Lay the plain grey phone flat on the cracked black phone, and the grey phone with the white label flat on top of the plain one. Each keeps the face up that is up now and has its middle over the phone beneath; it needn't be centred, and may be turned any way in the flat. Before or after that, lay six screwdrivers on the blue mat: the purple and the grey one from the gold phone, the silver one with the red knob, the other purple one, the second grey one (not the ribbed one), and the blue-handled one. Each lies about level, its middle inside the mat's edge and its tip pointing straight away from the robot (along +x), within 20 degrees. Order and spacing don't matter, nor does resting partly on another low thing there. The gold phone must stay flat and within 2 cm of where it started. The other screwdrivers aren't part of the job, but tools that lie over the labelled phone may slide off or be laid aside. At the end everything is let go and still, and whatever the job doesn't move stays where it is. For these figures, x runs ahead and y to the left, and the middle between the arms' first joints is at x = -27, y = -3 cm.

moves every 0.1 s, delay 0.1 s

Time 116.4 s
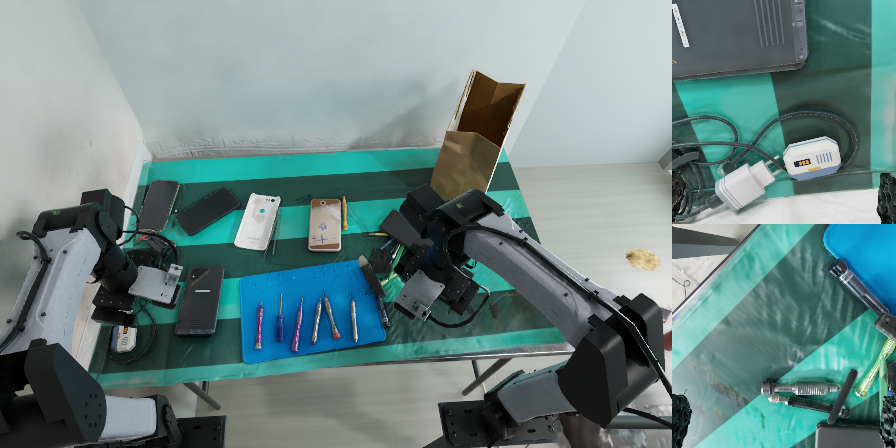C556 R543687335500600498421501561094 L408689330501600498487498401094

R501501503
hold
hold
hold
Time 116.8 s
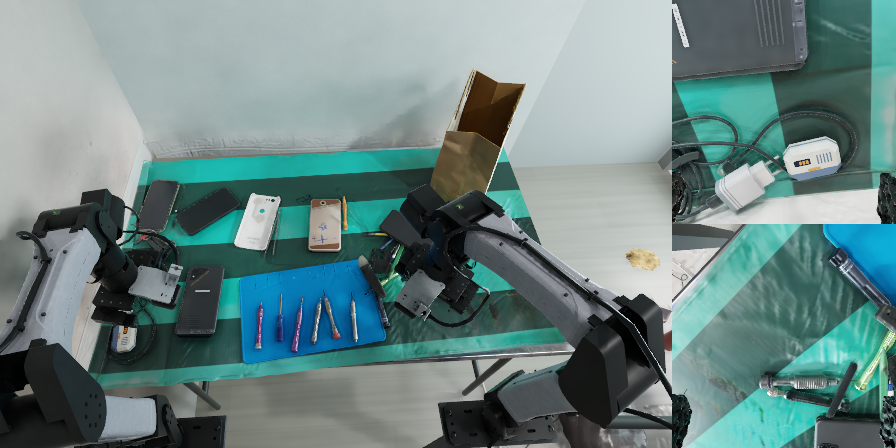C556 R543687336501600500421501561094 L408689330501600498487498401094

hold
hold
hold
hold
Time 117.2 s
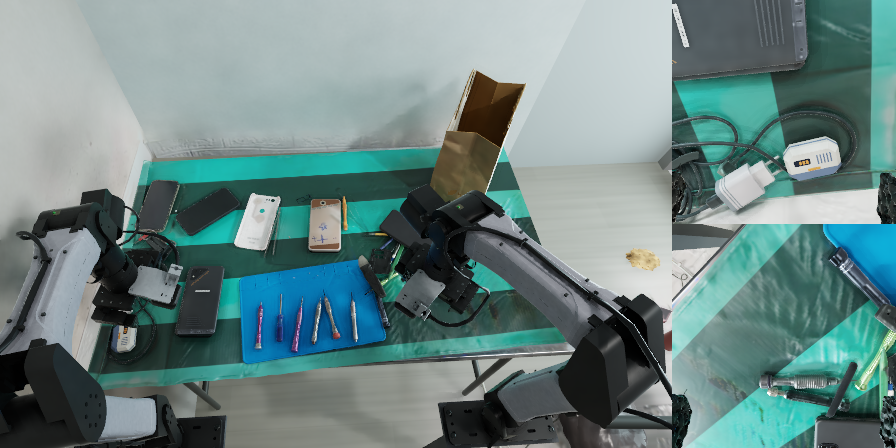C556 R543687336501600500421501561094 L408689330501600498487498401094

hold
hold
hold
hold
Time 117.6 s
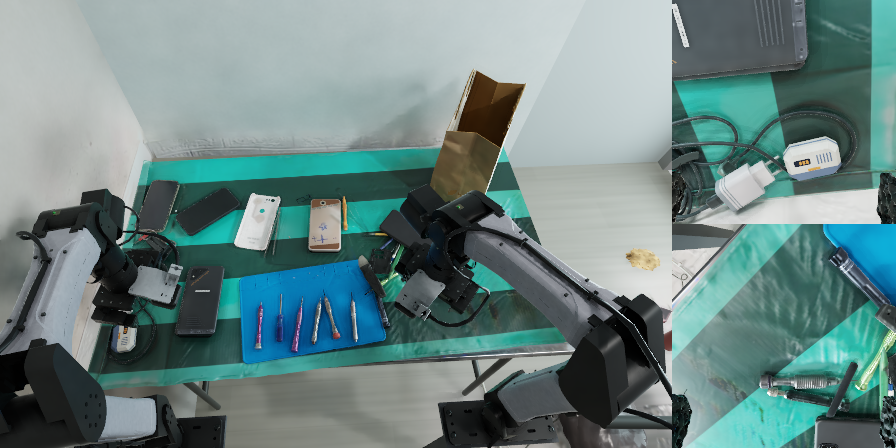C556 R543687336501600500421501561094 L408689330501600498487498401094

hold
hold
hold
hold
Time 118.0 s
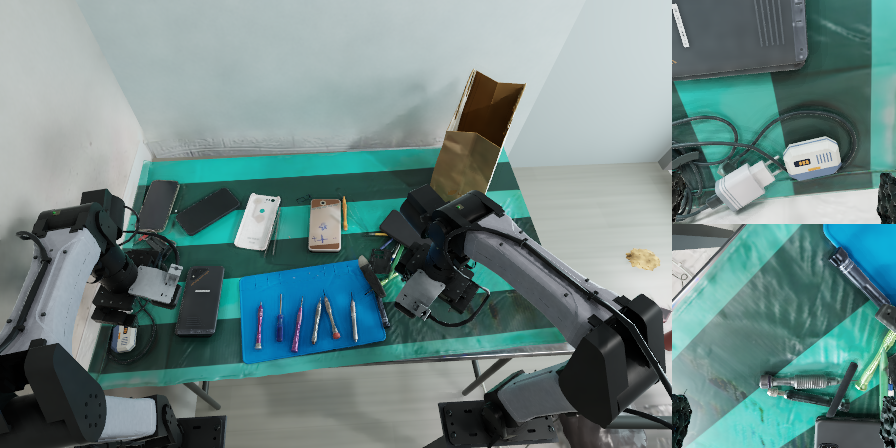C556 R543687336501600500421501561094 L408689330501600498487498401094

done
